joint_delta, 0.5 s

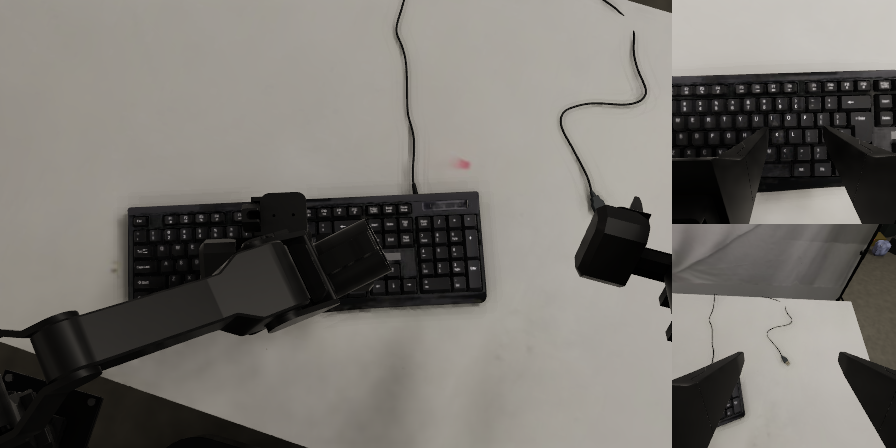R joints -1 70 75 -45 1 0, 352 -299 302, 75 -2 -66, -2 -100 1, 86. L joints -50 106 70 -45 -23 -65, 284 57 61, 39 14 -91, 30 -96 -2, 51. Camera 124 -41 956, 22 6 -97, 25 -97 0

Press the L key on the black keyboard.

L495510486521500495449
